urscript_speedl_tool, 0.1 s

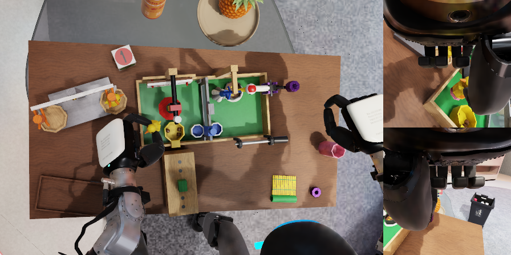R 451 710 10, -11 91 40, 22 41 -89, 0, tips -29 -91 197, -27 -105 208, -11 -72 124, 12 -75 124, 33 -86 130. L 50 772 -36, 61 73 32, -58 13 80, 16, tips 3 86 197, 4 120 205, 10 76 122, 32 81 120, 54 87 122. Camera 1016, 18 98 -5, 98 -18 0

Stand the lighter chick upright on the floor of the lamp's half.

speedl(in_tool([0.000, 0.000, 0.000, 0.00, 0.00, 0.00]), a=5) # right
rq_move(255) # right
set_thumb([0.000, 0.000, 0.000]) # right
set_index([0.000, 0.000, 0.000]) # right
set_middle([0.000, 0.000, 0.000]) # right
set_ring([0.000, 0.000, 0.000]) # right
set_little([0.000, 0.000, 0.000]) # right
speedl(in_tool([0.001, 0.001, 0.003, 0.00, 0.00, 0.00]), a=5) # left
rq_move(239) # left
set_thumb([0.000, 0.000, 0.000]) # left
set_index([0.000, 0.000, 0.000]) # left
set_middle([0.000, 0.000, 0.000]) # left
set_ring([0.000, 0.000, 0.000]) # left
set_little([0.000, 0.000, 0.000]) # left
